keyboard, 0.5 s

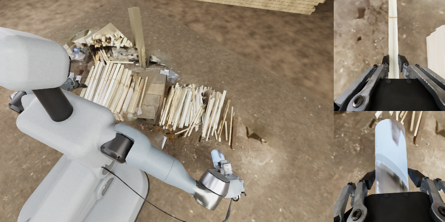R 371 1185 249, 9 87 48, 98 -16 10, 81. L -755 1200 976, 1 83 55, 100 3 -7, 20. Camera 1290, 0 86 51, 100 0 0

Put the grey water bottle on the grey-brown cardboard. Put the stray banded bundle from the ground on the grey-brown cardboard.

R> a1 r3 w2 x40 L> d1 r6 w3 x20
